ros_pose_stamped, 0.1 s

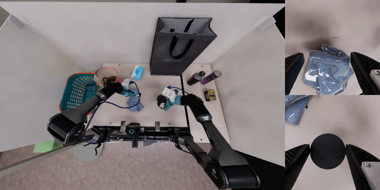R 254 -173 95, 24 42 -88, 83 -55 -4, 74. L 296 56 45, 7 -34 -94, -13 -93 33, 93. Camera 110 -25 690, 28 0 -96, 1 -100 0
right_pose: {position: {x: 0.2541, y: -0.1732, z: 0.0950}, orientation: {x: -0.856, y: -0.454, z: -0.210, w: 0.132}}
right_gripper: {position: 0.0735}
left_pose: {position: {x: 0.2963, y: 0.0557, z: 0.0452}, orientation: {x: 0.982, y: -0.058, z: 0.048, w: 0.171}}
left_gripper: {position: 0.0931}

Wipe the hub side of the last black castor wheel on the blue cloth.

right_pose: {position: {x: 0.2415, y: -0.1386, z: 0.1070}, orientation: {x: -0.841, y: -0.481, z: -0.208, w: 0.133}}
right_gripper: {position: 0.0552}
left_pose: {position: {x: 0.2933, y: 0.0528, z: 0.0384}, orientation: {x: 0.982, y: -0.064, z: 0.044, w: 0.173}}
left_gripper: {position: 0.0899}
